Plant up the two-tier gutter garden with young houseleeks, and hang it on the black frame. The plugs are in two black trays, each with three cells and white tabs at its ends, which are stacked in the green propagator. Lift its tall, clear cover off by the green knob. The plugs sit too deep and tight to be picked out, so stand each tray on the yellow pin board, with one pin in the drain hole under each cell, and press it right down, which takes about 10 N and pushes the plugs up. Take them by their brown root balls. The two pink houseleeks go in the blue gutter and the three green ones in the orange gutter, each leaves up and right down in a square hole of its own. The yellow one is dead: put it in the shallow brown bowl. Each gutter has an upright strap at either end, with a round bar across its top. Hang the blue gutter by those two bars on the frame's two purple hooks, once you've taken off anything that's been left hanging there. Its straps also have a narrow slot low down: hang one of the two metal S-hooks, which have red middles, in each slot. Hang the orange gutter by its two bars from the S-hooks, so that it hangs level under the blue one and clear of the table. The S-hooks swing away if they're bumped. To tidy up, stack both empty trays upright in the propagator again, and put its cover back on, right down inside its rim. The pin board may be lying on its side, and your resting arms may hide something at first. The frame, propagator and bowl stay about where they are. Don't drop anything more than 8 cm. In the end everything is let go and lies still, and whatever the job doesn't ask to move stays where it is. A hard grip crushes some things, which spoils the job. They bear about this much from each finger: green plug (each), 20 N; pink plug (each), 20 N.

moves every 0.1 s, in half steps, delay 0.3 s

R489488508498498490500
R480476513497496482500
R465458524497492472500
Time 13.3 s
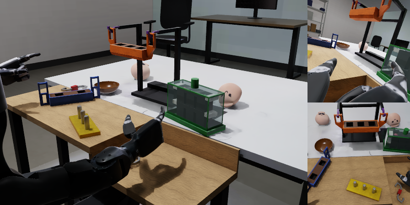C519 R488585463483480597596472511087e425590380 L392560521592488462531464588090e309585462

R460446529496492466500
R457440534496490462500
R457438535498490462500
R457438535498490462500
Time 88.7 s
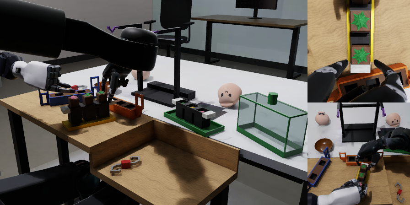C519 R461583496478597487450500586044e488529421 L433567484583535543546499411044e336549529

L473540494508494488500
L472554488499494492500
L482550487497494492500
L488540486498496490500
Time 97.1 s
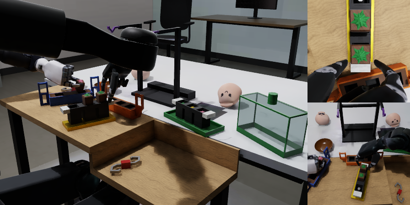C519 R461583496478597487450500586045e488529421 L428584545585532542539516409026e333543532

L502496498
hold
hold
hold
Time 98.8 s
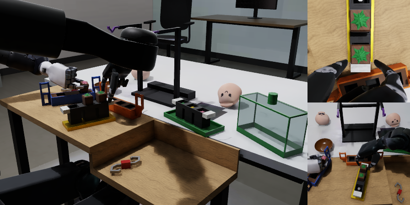C519 R461583496478597487450500586045e488529421 L432585544588527539536515408026e338546531

L499504496
L498504498
L498504498
L500504498
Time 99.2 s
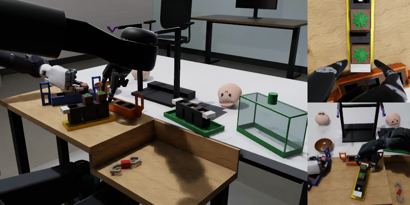C519 R461583496478597487450500586045e488529421 L431587544588527539537513408026e338548530

hold
hold
hold
hold
hold
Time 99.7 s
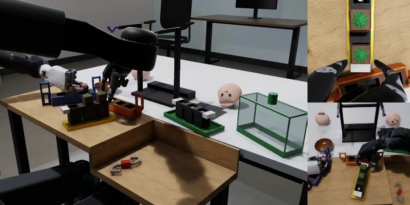C519 R461583496478597487450500586045e488529421 L431587544588527539537512408026e338548530

R495482497502500498500
R490466491503500493500
R489454486505500491500
R489450486507500491500
R494472491505500493500
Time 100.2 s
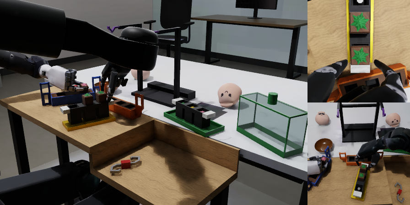C519 R460582496479597488450500586045e489528420 L431587544588527539537512408026e338548530

R497494494503500495500
R498516500
R496530503
R495532505
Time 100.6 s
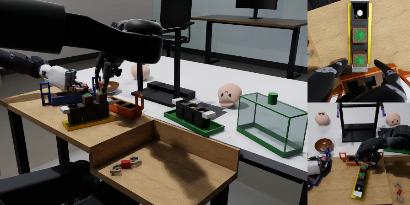C519 R457574494483598492449499586045e491524418 L431587544588527539537512408026e338548530

R492532503
R492520501500498502495
R494510499500498500495
R496506499500498500491
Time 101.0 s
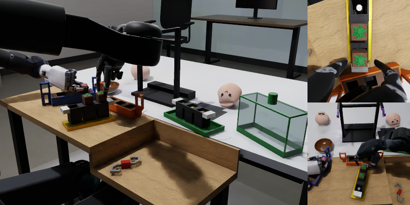C519 R458578495485599492450499587045e490526418 L431587544588527539537512408026e338548530

R496504499500500500491
R498504498500500500491
R500506498498500500491
R500504500498500500491
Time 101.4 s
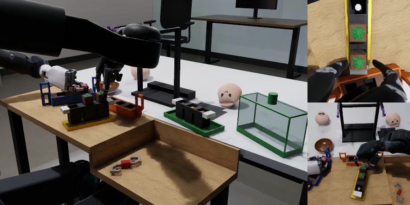C519 R457579495485599493450499586039e490527418 L431587544588527539537512408026e338548530

R496502499500500500491
R498500498500500500491
R500502500500500500491
R502502500500500500495
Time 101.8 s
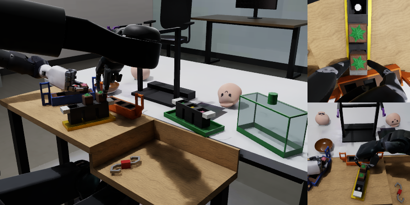C519 R457580495485599492450499587027e490527418 L431587544588527539537512408026e338548530

R500500500500500500495
R500488498500500500495
R500476498500500500505
R503462504
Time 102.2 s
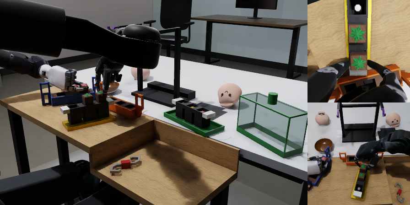C519 R457580495485599492450499586027e490527418 L431587544588527539537512408026e338548530

R506452509504502497500
R516456524511510490500
R526466532514516486500
R535480543517520481500
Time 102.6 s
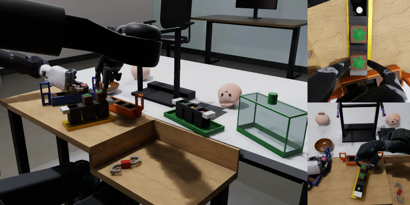C519 R457577495484598491450500587027e490526418 L431587544588527539537512408026e338548530

R539486550521524478500
R536490549519526481500
R528494544518526485500
R523498539517530491500
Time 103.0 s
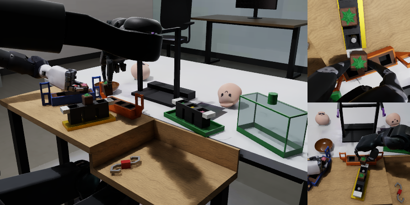C519 R463572501495600502461496592027e490524419 L431587544588527539537512408026e338548530

R520502533515534495500e480546513
R517506530512534498500e459598511
R510516525511534502500
R498538511506536509500
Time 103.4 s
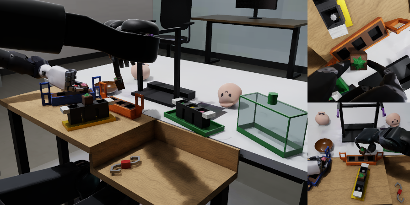C519 R471570509508599515481487597027e488527421 L431587544588527539537512408026e338548530

R489550498502536512500
R482544491501534516500
R479542483501534516500
R482534479500534514500e401582516
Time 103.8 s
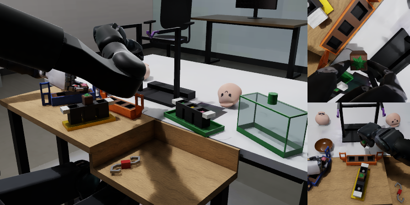C519 R479568513517596521506478597027e478545424 L431587544588527539537512408026e338548530

R480532479501534516500
R478532479501532516500
R485524480502534514500
R489522482502536514500e405534524
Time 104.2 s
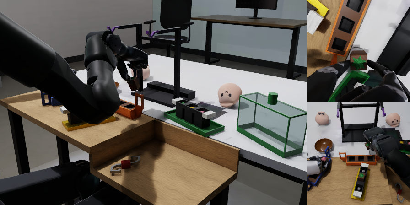C519 R481573508518597517534477591027e463561426 L431587544588527539537512408026e338548530

R483524485502532514500e407526526
R475518496502516510500
R472520501501508508500
R485516496501510504500
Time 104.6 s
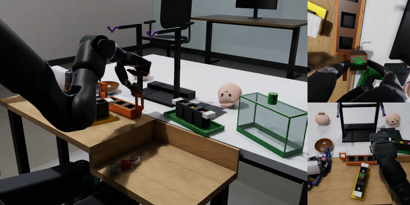C519 R483576502517598515558478578027e448569430 L431587544588527539537512408026e338548530

R491518493501510504500e443508513
R490512500501506504500e444504515
R479514506
R477512508
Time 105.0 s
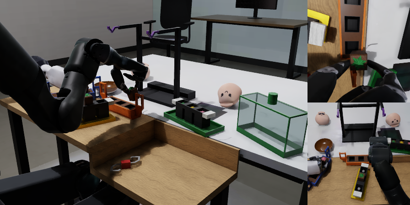C519 R481579500515598514566480573026e439571432 L431587544588527539537512408026e338548530

R486512502e459502507
R492510501e457500511
R485508505
R485500507
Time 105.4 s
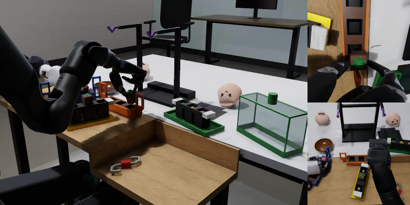C519 R479581500514598514567481571026e432572433 L431587544588527539537512408026e338548530

R496498503
hold
hold
hold
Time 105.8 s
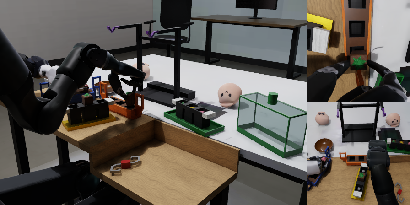C519 R477583500513598514568481571026e427572434 L431587544588527539537512408026e338548530

L500500500500500500519
L500500500500500500519
L500500500500500500510
hold
hold
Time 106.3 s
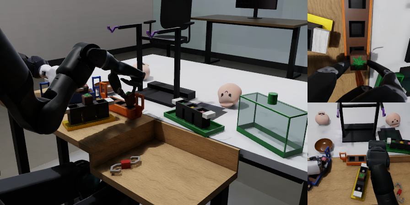C519 R477583500513598514567481572026e427572434 L431587544588527539537512408030e338548530

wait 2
R498504500 L494490503
R498506500 L490480504
R496510501 L485470507
R494514501500502502500e484500503 L484466511
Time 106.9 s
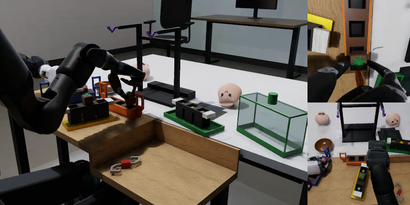C519 R477582500513598514567481572026e427572434 L431587543588527539537512408034e338548530

R494512499e486500502 L488476512
R488508500 L490478512
R490508500 L491478510
R493508497 L491478510
